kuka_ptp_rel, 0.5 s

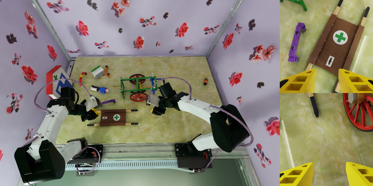R joints 33 84 44 -24 -18 -41, 245 -95 64, 19 48 -86, 97 -25 7, 45. L joints 8 63 40 -56 36 71, 202 240 114, 24 -55 -80, -91 -42 2, 30. Camera -106 -5 847, 50 -1 -86, -1 -100 0

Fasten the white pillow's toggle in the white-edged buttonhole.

R: PTP_REL {A1 -23.89, A2 3.84, A3 4.90, A4 -7.80, A5 -4.76, A6 -15.45}
R: GRIP(45.6)
L: PTP_REL {A1 -0.40, A2 1.59, A3 7.94, A4 -3.33, A5 -6.49, A6 -11.64}
L: GRIP(30.7)
